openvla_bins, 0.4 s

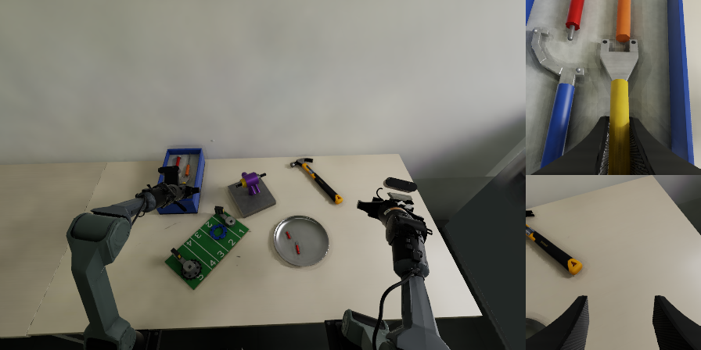R 351 87 747, 25 -13 96, 94 25 -21, 47. L -310 60 1006, -4 0 100, 99 -10 4, 13. Camera 895, 0 -64 -77

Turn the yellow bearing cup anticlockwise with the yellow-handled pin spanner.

128 128 128 128 128 128 119 127 127 127 127 128 128 0
